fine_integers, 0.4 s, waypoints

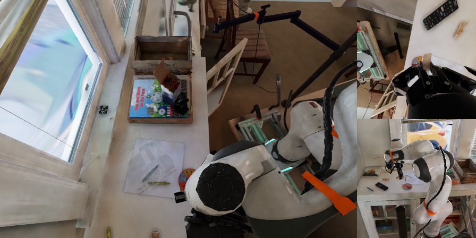R 492 39 120, 2 -3 -100, 99 -13 3, 26. Camera 555 57 744, -15 -42 -89, -94 33 0
49228,3888,11991,23325,20481,0,2625

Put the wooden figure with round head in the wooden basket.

43184,-8885,20563,23635,20156,622,44
